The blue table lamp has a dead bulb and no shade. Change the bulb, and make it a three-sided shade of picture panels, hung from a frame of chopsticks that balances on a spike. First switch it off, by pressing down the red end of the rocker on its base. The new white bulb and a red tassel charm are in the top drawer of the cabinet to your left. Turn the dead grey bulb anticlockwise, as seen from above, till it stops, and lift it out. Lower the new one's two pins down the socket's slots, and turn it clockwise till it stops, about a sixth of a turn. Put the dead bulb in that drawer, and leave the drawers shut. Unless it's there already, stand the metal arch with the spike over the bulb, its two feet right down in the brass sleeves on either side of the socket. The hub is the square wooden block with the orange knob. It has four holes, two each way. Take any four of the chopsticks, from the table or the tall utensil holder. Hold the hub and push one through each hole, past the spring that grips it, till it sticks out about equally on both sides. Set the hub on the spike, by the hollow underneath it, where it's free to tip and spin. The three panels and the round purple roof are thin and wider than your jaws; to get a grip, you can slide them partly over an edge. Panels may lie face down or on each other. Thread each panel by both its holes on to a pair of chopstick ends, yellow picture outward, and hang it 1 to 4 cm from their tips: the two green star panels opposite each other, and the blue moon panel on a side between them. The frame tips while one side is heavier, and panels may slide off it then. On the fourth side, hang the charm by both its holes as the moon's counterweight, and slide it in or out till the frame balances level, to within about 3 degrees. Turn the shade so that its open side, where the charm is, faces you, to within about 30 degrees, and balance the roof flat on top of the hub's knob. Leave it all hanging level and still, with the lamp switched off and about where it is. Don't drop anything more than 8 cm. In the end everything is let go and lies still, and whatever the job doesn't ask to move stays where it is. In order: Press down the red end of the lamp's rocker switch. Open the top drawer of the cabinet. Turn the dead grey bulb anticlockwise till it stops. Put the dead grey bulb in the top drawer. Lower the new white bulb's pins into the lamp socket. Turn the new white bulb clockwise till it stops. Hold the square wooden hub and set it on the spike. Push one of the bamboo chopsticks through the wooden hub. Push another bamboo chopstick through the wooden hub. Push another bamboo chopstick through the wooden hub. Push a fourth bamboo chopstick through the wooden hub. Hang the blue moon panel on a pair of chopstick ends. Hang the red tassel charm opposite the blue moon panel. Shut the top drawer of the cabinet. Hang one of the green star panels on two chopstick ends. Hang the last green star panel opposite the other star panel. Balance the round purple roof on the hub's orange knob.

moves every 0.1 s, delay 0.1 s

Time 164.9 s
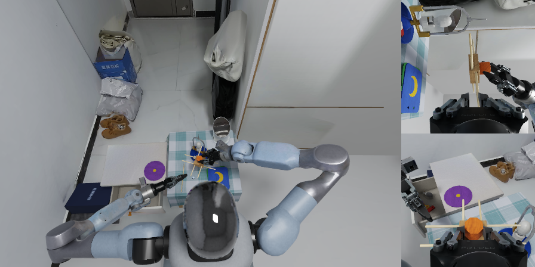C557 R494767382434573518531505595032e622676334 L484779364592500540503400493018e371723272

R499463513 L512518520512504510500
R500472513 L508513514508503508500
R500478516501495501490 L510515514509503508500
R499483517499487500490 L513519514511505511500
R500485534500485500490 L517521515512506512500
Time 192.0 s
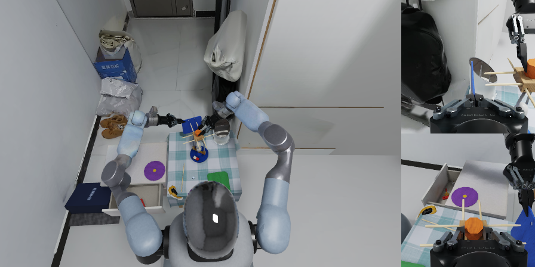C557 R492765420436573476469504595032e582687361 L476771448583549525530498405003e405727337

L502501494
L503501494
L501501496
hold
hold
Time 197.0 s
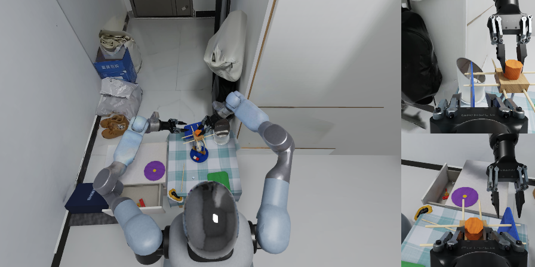C557 R492765420436573476469504595032e582687361 L478771438583550524529497404045e397729328

L478485494
L472482493
L470481492
L477485495
L478493489498499503500
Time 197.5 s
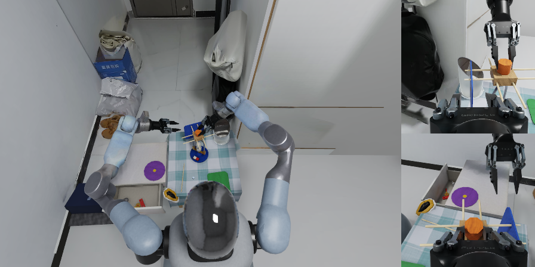C557 R492765420436573476469504595032e582686360 L465763434583550524530497405045e390725323

L475498482495499507500
L471499481494499508500
R500500500500504500490 L476503480495499507500
R500500501500507500490 L477511477494499507500
R502500499500509500490 L476515475494499508500
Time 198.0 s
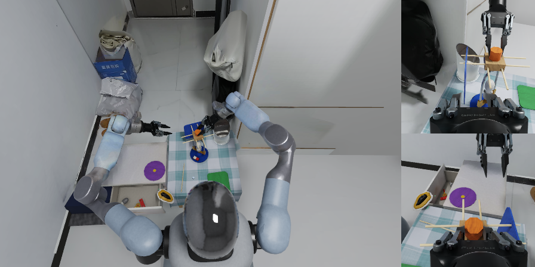C557 R492765421434573480474504597032e585685359 L453765424576561521533491406045e384721316

R501500498500509500490 L479517475494499507500
R500500496500509500490 L481517475494499507500
R499500497500509500490 L481520474494499507500
R500500497500508500490 L483522473495499507500
R500500498500508500490 L483524473495499506500
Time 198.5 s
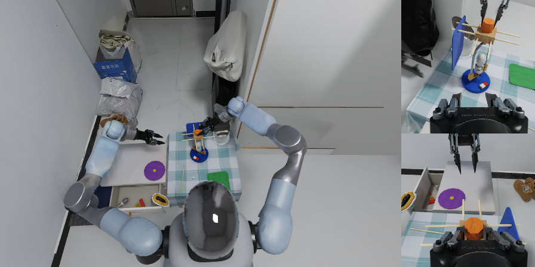C557 R492765422432573492491503600032e593682356 L442774411568572516537486408045e379718308

R500500498500509500490 L484525474494499506500
R500500498499509500490e517501492 L484526475494498507500
R500500497499509501490e516503492 L485525475495498507500
R499500498500509501490 L485525474495498506500
R500501497500509500490 L485526474495498506500
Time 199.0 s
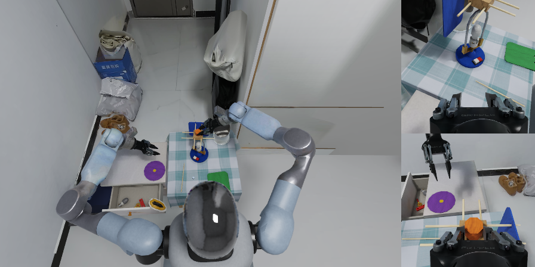C557 R492765422431573503509504600032e600681352 L434786399559580511542481411045e375716300

R499500497500509500490 L485526474495498506500e494492487
R500500497500509500490 L485526474495499506500e494492488
R500500497500508500490 L484525475495499507500
R499500497500508500490 L485525477495498507500
R499500498500509500490 L485526475495498507500
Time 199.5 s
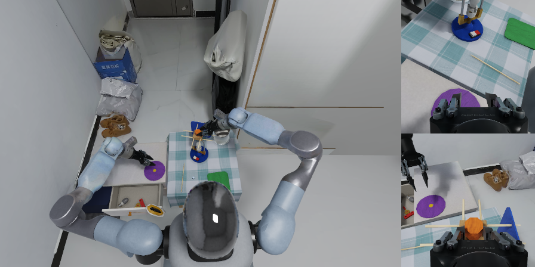C557 R492765423433573515525503597032e605680349 L427798387549587506548479415045e372714293

R500500498500509500490 L485527475495498507500
R500500498500509500490 L485527476495498507500
R500500498500509500490 L485527476495498507500
R499500497500509500490 L484527476495497507500
R499500498500509501490 L483528476495497507500
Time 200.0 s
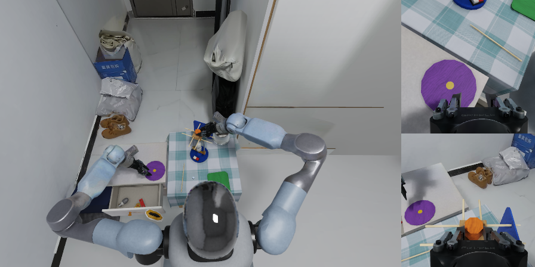C557 R492765423437573527542503591032e608681347 L419811375538592500554478419045e371713289

R499500498500508501490 L483528477495497507500
R500500498500509500490 L483528478495497507500
R500499498500509500490e499493499 L483528478495497507500
R499499497500508500490e498492499 L483529478495497507500
R500500499500509500490 L483529479495497508500
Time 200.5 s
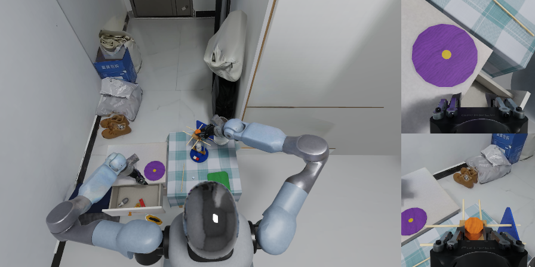C557 R492765423442573537556503583032e609681347 L410825365527596495561479424045e371713288

R499500499500509500490 L483530480495497508500
R498500498500508500490 L482528483496498508500
R497499498500508500490 L481528484496497508500
R498499498500509500490e494495503 L481529484496497508500
R498499498501509500490e493495503 L480529485496497509500
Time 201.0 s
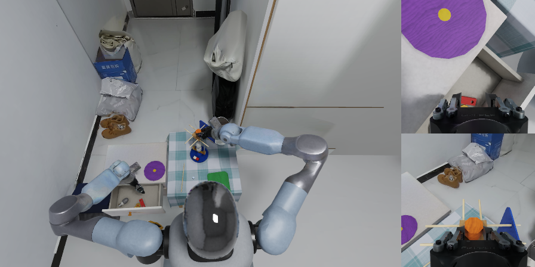C557 R492765424449573546570504571032e608680347 L402840355515598488568481429045e372710294

R499500499501505500490 L481530486496497509500e508494525
R498500498 L480530486496497509500
L482528487496497508500
L487519491498498505500
L489516494498499504500
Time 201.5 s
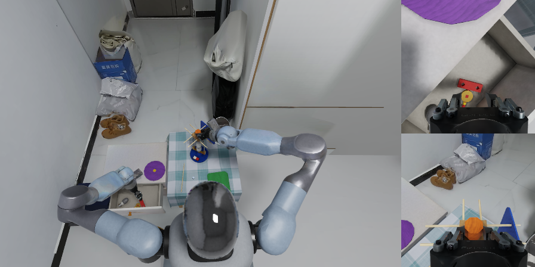C557 R492765424451573548573503568032e607679348 L395853349503598483574486434045e375709303

L490516494498498504500
Re497494500 L492516493498498504500
Re497494500 L492513494499499503500
L493510495499499503500e507497514
L495508496e508495516
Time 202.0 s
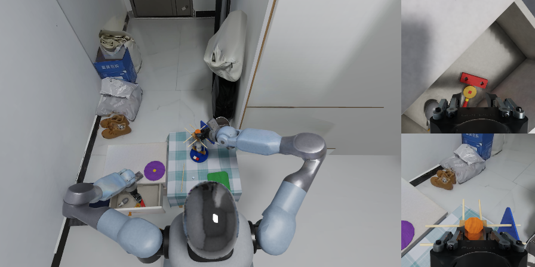C557 R492765424451573549573503568032e606677348 L392860346499598480577488437045e377711308

L494505499
L494505500500500502500
L495505499
L497506498499499502500e509496515
L496506499e510494518
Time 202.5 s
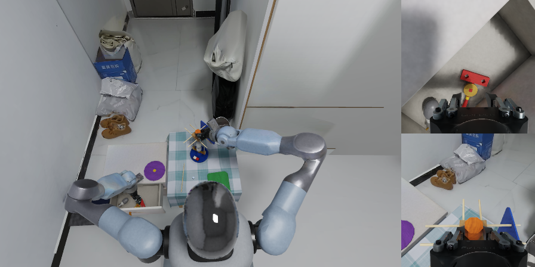C557 R492765424451573549573503568032e606677348 L391862344498598479578489438045e379710312

L495502502
L495500501
L498500502
L499499502
L499499502
hold
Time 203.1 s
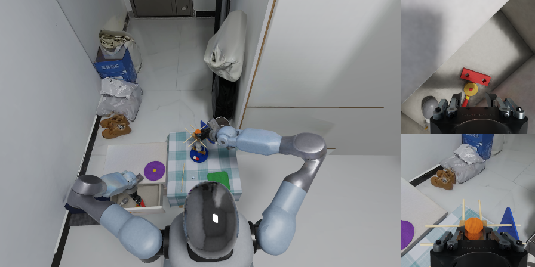C557 R492765424451573549573503568032e606677348 L390863344496598479578490438045e381709316

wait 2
L499502500
L499505500
L499507499
L499507498e509498514
L499506499e511496516
L495504500
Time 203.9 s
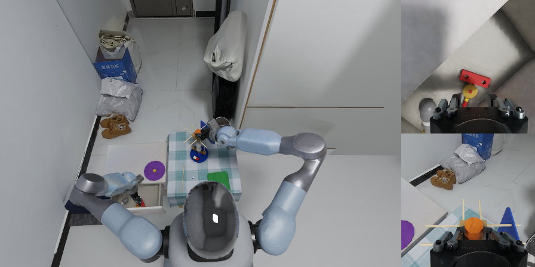C557 R492765424451573549573503568032e606677348 L391865344497598479578489438045e383710319

L495505500
L498507499
L499507498e509500511
L499506498e510499513
L496505499
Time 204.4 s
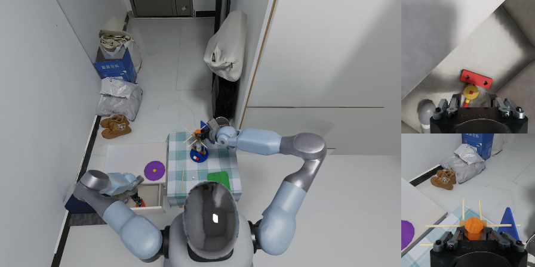C557 R492765424451573549573503568032e606677348 L390868343497598479578489438045e386710323

L496505500501500501500
L498506499
L500506498e508501510
L500506499e510501512
L497504500
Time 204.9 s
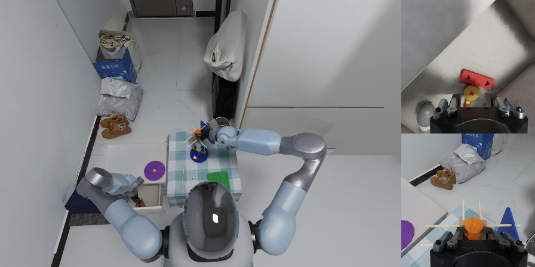C557 R492765424451573549573503568032e606677348 L390871343496598480578490438045e388711325

L496504500
L498506499
L500506498
L500506499e508503508
L500506500e509503509
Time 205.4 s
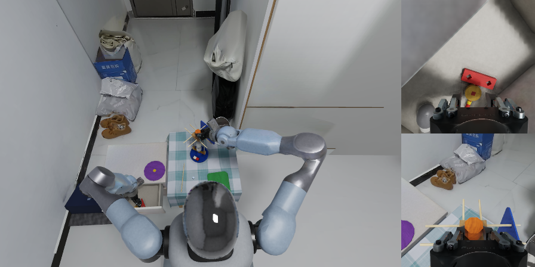C557 R492765424451573549573503568032e606677348 L390873343497598480578490438045e390712327

L497505499
L497505499
L499506498
L500500500
hold
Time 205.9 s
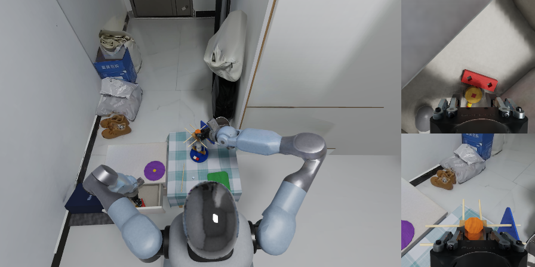C557 R492765424451573549573503568032e606677348 L389874343496598480578491438045e392713329

L500499499
hold
hold
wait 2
L500500499500500500460
L500500500500500500460
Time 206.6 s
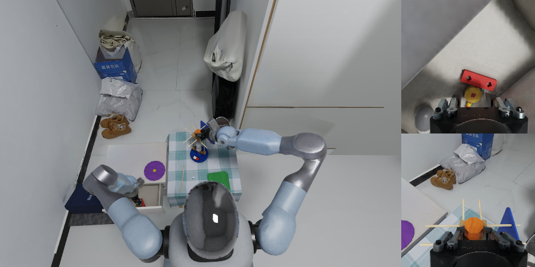C557 R492765424451573549573503568032e606677348 L389874343496598480578491438035e392712329

L500500500500500500466
L500500500500500500469
L500500500500500500469
L500500500500500500469
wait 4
L500493501
R500500499 L501486502
L502474506
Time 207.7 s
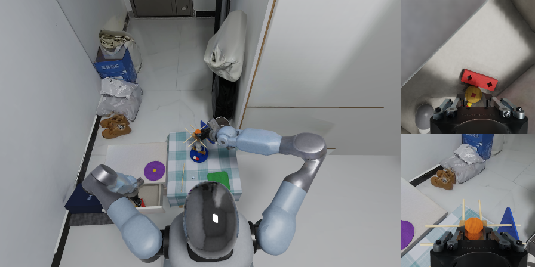C557 R492765423451573548573503568032e606677348 L389871343496598480578491438032e390709328

L503466507
L508463509504499494490
L514464509506499489490
L511470505506499489490e482474477
L516472509507499489490
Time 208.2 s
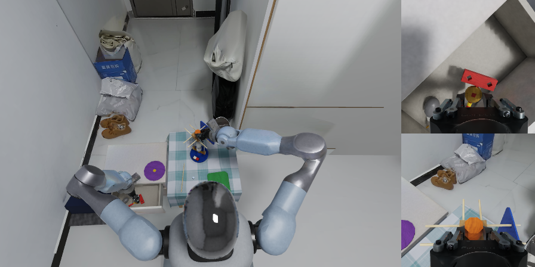C557 R492765423451573548573503569032e606677348 L392855347506599487577487438032e384697320

L520471509507499488490
Re497494500 L518474508506499489490
Re497494500 L520476509506499489490
L524475511507499488490
L522478510507499489490e486498471
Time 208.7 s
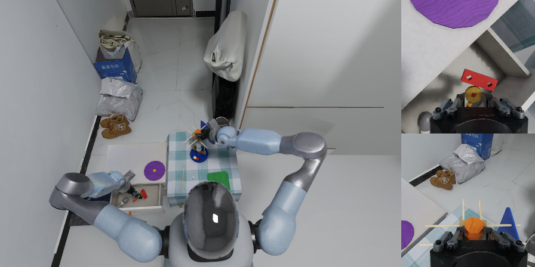C557 R492764423451572549573503568032e605676348 L402843351526597499575479437032e377690308

L522478511507499489490e487502471
L527476513507499488490
L525478514507499489490
L525479514507499489490
L526478514507499488490
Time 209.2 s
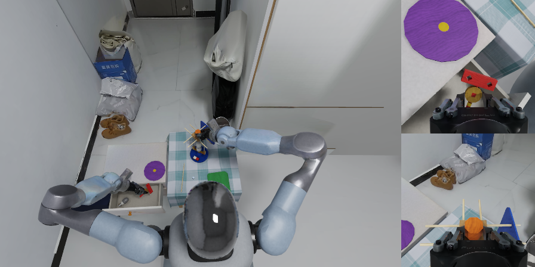C557 R492765423451573549573503568032e605676348 L413833357543590510571473435032e373690296

L526478515506499489490
L525478515506499489490e495508485
L527477516507499488490e495510485
L525479514506498489490
L525479514506498489490
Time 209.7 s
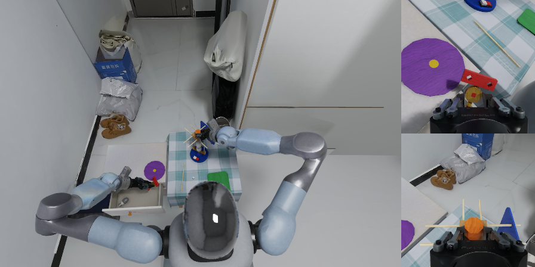C557 R492765423451573549573503568032e605676348 L426821365559578522567468433032e371692290

L526478515507499488490
L525479514506499489490
L524479514506499490490
L526476515506499489490
L526476515506498489490e499508500
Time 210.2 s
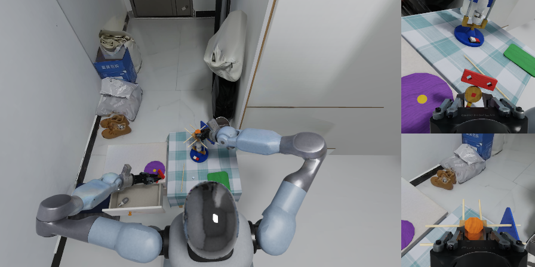C557 R492765423451573549573503568032e605676348 L438810374572562532562463431032e370694289

L516486509503499494490e499507498
L516486509503499493490
L520480514505498491490
L524477516507498490490
L516486509504499494490
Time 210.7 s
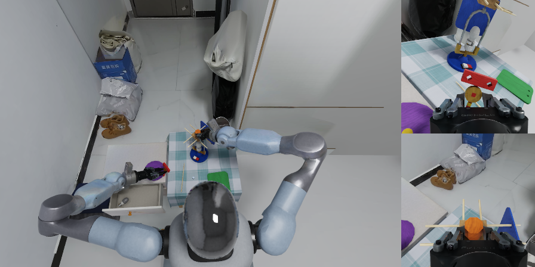C557 R492765423451573549573503568032e605676348 L448800381579547540559461430032e371696291

L516487508503499494490
L520481514505498492490
L526477517506499491490
L517487509503500495490
Re498495500 L517487510504499495490e501508505
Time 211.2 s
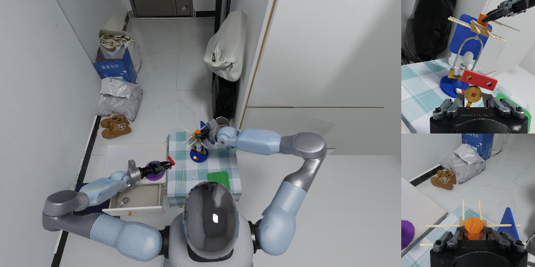C557 R492765423451573549573503568032e605675348 L456791387582535545556460428032e372698295

Re498495500 L521483515505497492490e502510508
L527479518506497491490
L518489510503499495490
L516492509503500496490
L516492512503499495490
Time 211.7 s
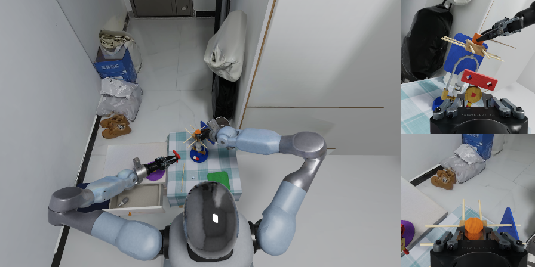C557 R492765423451573549573503568032e605675348 L465784394583522550555460427032e373701300

L517492513503499495490
L512494511503498497490
L510496509503498498490e502510504
L509496506502499497490e501510502
L508496505501500497490
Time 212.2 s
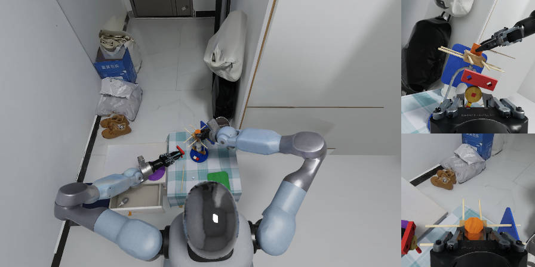C557 R492765423451573549573503568032e605675348 L471781399583515553554460426032e375703304

L504498503
L503499504
L503500504
L505500505
L505500505
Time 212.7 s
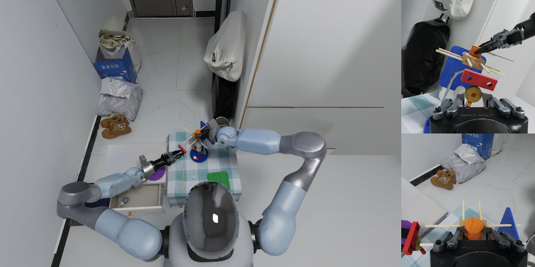C557 R492765423451573549573503568032e605675348 L473780401584514553554460426032e376705306

L505500505e500506500
L502500504e499506498
L500500502
L498500501
hold
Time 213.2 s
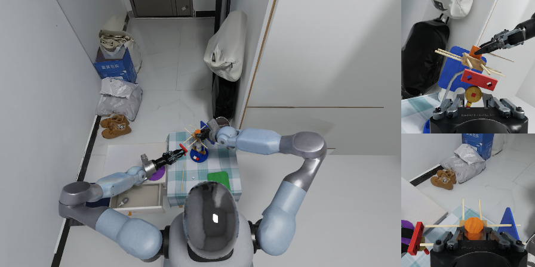C557 R492765423451573549573503568032e605675348 L475780402584514553554460426032e376706306

hold
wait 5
L502497502
L503493503500499501490
L505490503
L506488502
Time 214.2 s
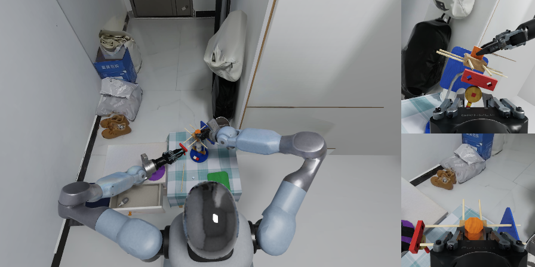C557 R492765423451573549573503568032e605675348 L475779403583515554555460426032e376706306

L504492501
L502496501
L501498501
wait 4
L501498500501500501490
L502498500502499501490
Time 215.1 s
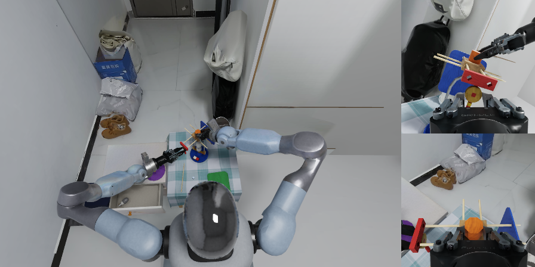C557 R492765423451573549573503568032e605675348 L476777404583515554555461426032e375705305

L502498499
L501500498
L499501498
L499501499
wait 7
L500501499
L500501498499501500490
L500501499
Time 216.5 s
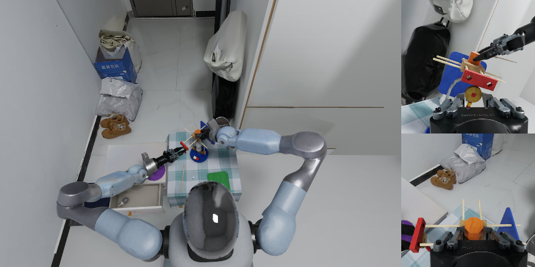C557 R492765423451573549573503568032e605675348 L477776403583514554555462426032e375705305

hold
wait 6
L502500501
L504500503
L504500504
L504500504
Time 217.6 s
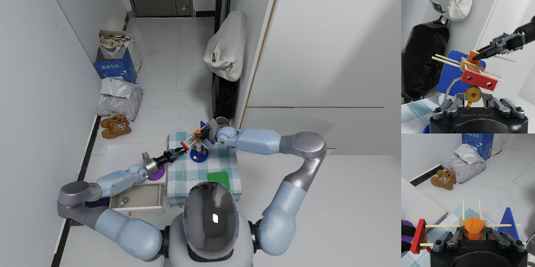C557 R492765423451573549573503568032e605675348 L477776404583515554555462426032e376705306

L504501504
L504501504
L502501502
hold
hold
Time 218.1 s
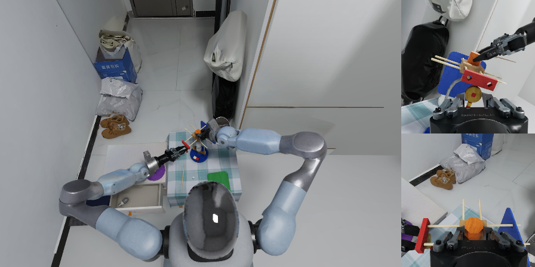C557 R492765423451573549573503568032e605675348 L478776405583515554555462426032e377705308

hold
L504501503
L507501506
L509501508
L508501508
L508501508
L508501508499500501490
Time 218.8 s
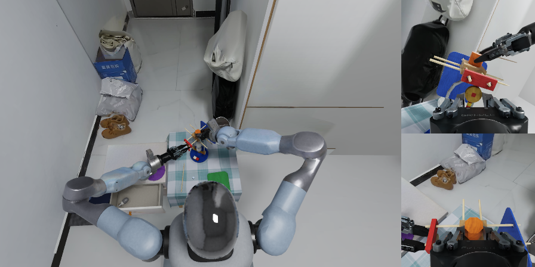C557 R492765423451573548573503568032e605675348 L482777409583515554555462426032e379706312

L507501507
L506499507
L505499506
L503499504
L503500503
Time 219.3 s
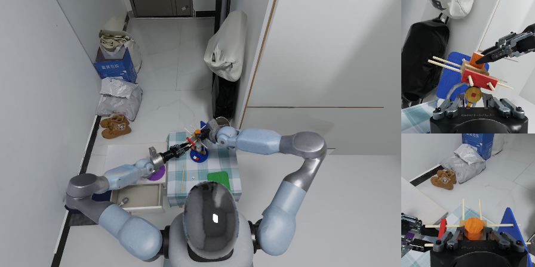C557 R492765423451573548573503568032e605675348 L485777411583516554555461426032e380706315

L503500504
L504500505e501504501
L504500504e501505501
L502500502
hold
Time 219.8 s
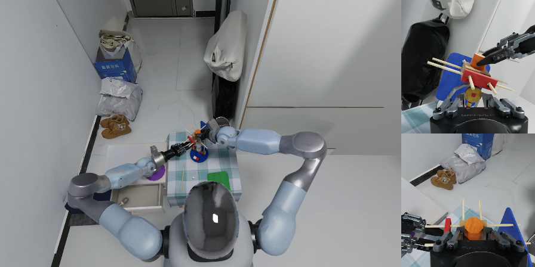C557 R492765423451573549573503568032e605675348 L487777413583516554555461426032e381707315

hold
hold
L500501500499500500514
L500501500499500500509
L500500500500500500508
hold
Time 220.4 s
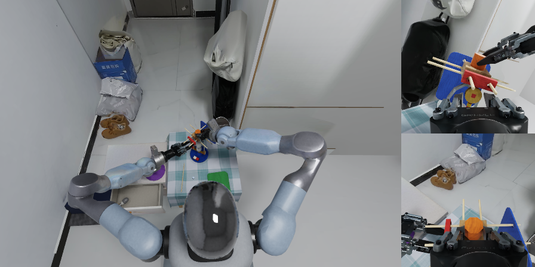C557 R492765423451573549573503568032e605675348 L487777413583516554555461427040e380707315

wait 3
L496501496
L491502492
L482502484
L477501478
L476500477
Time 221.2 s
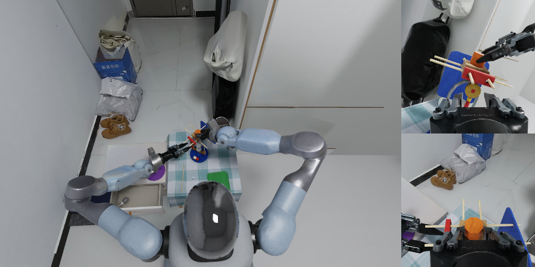C557 R492765423451573549573503568032e605675348 L480778408583516554556461426040e378706310

L478497479
L489494485504499506500e488496474
L498492491509497512500e490495477
L510482492511497513500
L514479490511498513500
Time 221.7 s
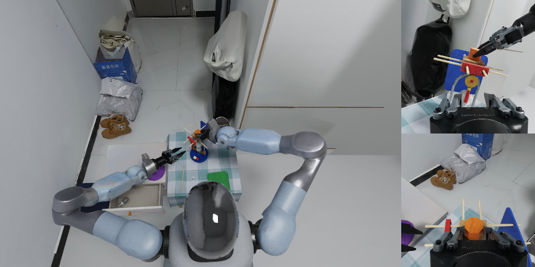C557 R492765423451573549573503568032e605675348 L475776402577523559563478426040e373704299

L516481494511498513500
L515487498510498512500
L514492502505499507500
L513496504
L510498505
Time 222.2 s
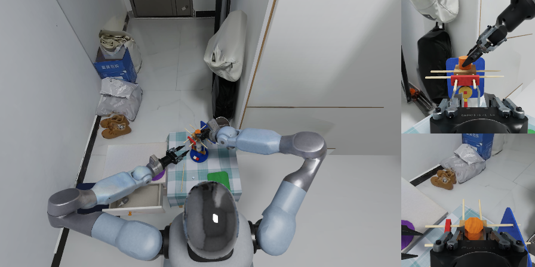C557 R492765423451573549573503568032e605675348 L481771402571528564567498426040e373701298

L506499504
L503500505
L503500505
L504500505
L504501504
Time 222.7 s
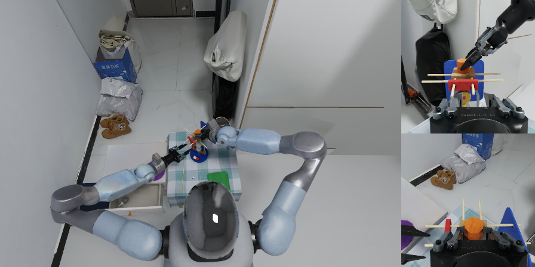C557 R492765423451573549573503568032e605675348 L484770404572528564567498426040e374701301

L504501504
L502501503
Le500505499
Le499505497
hold
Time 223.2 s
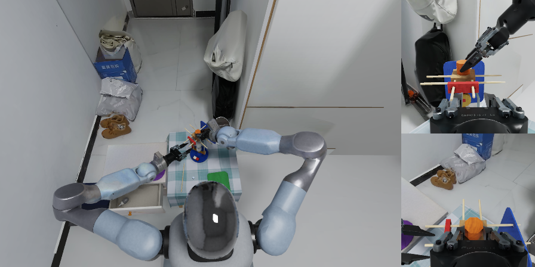C557 R492765423451573549573503568032e605675348 L485770405572528564567498426040e374702303

hold
hold
hold
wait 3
L500500500500500500460
L500500500500500500460
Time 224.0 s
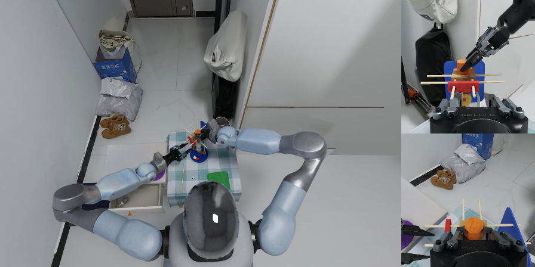C557 R492765423451573549573503568032e605675348 L485770405571528564567498426029e374703302

L500500500500500500471
L500500500500500500491
hold
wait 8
L498500498
L496500497
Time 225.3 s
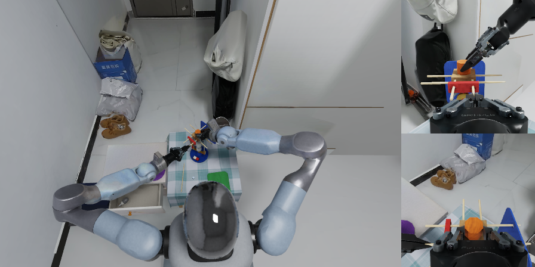C557 R492765423451573548573503568032e605675348 L485770405572528564567498426003e374703302

L496500496
L496500496
L497500497
hold
hold
